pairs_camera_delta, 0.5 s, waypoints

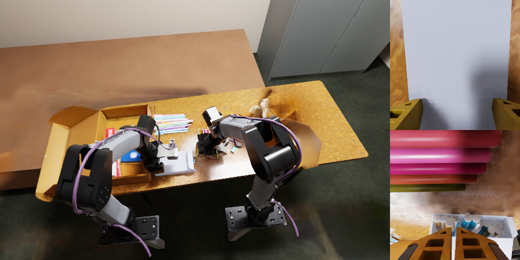R 16 100 903, -47 52 71, 16 84 -51, 0. L -136 130 883, 34 48 81, 9 84 -53, 60. Camera 854, -2 -53 -85

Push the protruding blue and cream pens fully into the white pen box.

R: position x=-12 y=+7 z=+19 rotation rx=-0.4 ry=+10.3 rz=-3.9 | L: position x=-2 y=+3 z=+2 rotation rx=-0.4 ry=-0.6 rz=+0.3 grip=+1
